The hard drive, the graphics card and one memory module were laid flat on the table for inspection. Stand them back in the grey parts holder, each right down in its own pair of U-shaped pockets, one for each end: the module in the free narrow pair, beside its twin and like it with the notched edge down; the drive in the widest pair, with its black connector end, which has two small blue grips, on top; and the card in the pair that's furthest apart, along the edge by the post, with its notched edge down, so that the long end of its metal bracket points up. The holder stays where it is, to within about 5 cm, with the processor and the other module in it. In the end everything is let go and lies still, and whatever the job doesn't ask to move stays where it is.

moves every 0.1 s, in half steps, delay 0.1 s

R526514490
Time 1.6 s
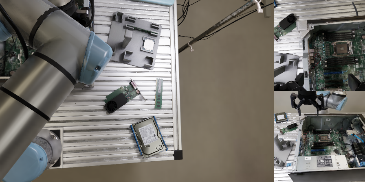C577 R478657309499600494400500505086

R552528479
R591548462
R611558454502500500500
R625568448
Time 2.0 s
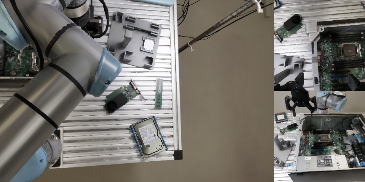C577 R489662304499600494400499505086

R625568448504500500500
R625568448
R625568448504500500500
R623568448
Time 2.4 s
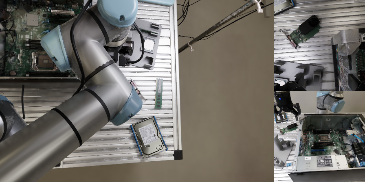C577 R512675295499600496400500505086

R623568448502500500500
R625568448502500500500
R625568448
R625568448504502500500
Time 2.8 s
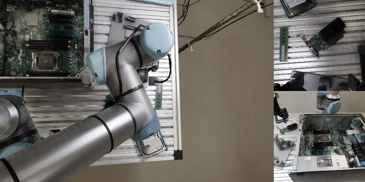C577 R535687285499600497400499505086

R625566450
R625566450
R623564450502500500500
R595550460
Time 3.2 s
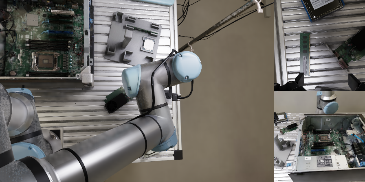C577 R558700276499600499400499506086

R568536473
R532516487
R516508494
R502500500
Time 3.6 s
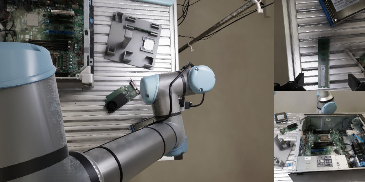C577 R569706271499600500400499506086

hold
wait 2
R502504502502500498489
R502508504502498498489
R500518506500498500469
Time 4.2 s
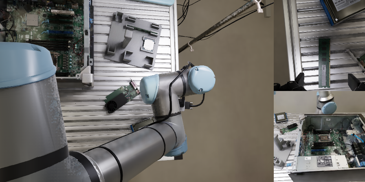C577 R569706271500600500400500506081

R500524508500498500479
R500530508500500500464
R500534508500500500479
R498542504500500502484
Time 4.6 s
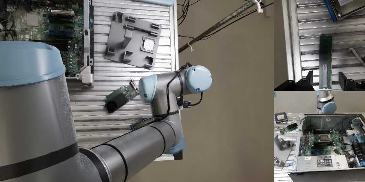C577 R570711273500600501400500505040

R498546502
R498534500
R498520500
R498506500
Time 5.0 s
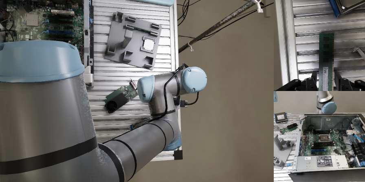C577 R570717273500600501400500505038

R498504500
hold
hold
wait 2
R498500500500500500461
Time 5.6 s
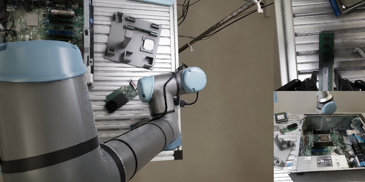C577 R570718273500600501400500505038

R498500500500500500461
R500500500500500500462
R500500500500500500469
R500500500500500500469
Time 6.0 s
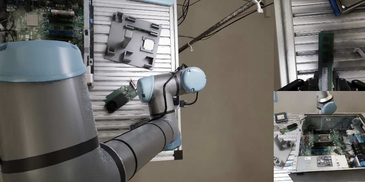C577 R570718273500600501400500505030

R500500500500500500469
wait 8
R498474500
R496448502498498500490
R466420527498470498490
R435414549500444498490
R407416570500422500490
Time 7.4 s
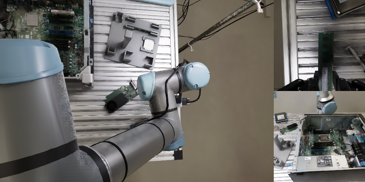C577 R566708276500600500400500494030

R401424574500418500490
R399428576500416500490
R399428574500416500490
R399428574500416500490
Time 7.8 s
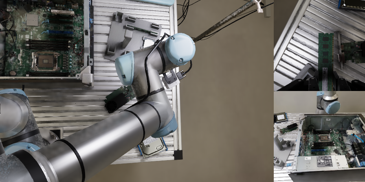C577 R548694289500600500416500445030

R399428578500414500490
R401428574500416498490
R403430574500418500490
R425444555500438500490
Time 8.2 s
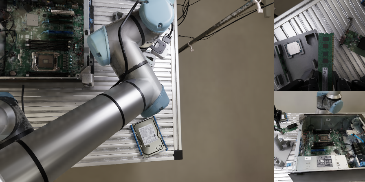C577 R527680305500600500463500407030

R447460541500454500490
R476482518500480498490
R492490508500490498490
hold
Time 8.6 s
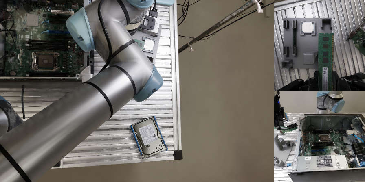C577 R520675310500600500482500402030

hold
hold
hold
R502504512
R506508524
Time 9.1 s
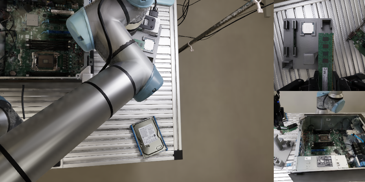C577 R520675310500600500482500402030

R511518544
R513522554
R509526542
R504526524
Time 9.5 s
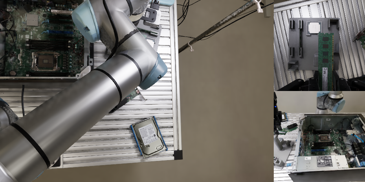C577 R522678319500600500482500402030

R502520506
R500518502
R500510500500500502524
R500506500500500502524
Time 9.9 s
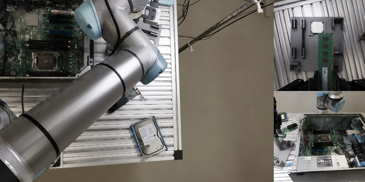C577 R522681320500600500482500402030

R500502500500500502524
R500502500500500500518
R500502500500500500506
hold
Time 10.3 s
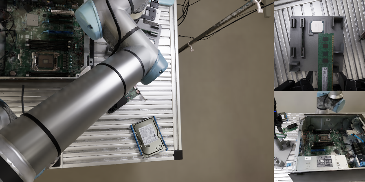C577 R522681320500600500482500402054

hold
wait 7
R500500498484500502500
R500500498468500507500
R502500498442500509500
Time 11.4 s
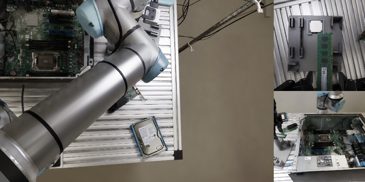C577 R522682319498600491482490402054

R502500498428500513500
R500500498418500513500
R500500498420500515500
R500500498420500513500
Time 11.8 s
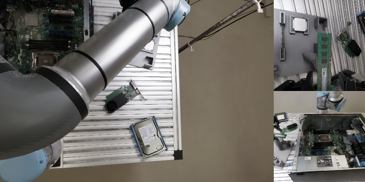C577 R522682319490587451484450415054

R502498500420500513500
R500498500420500513500
R500498502420500515500
R502500502420500515500
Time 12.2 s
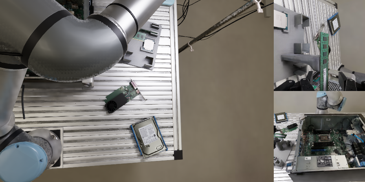C577 R522681318483544412492410457054

R502498502422500513500
R502500502440498511500
R500500502456498507500
R500500502480500504500
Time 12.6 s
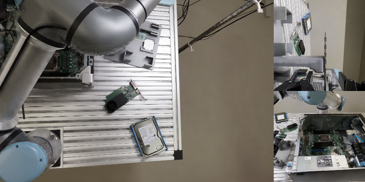C577 R522681318482504402500400496054

R500500500492500500500
hold
hold
hold
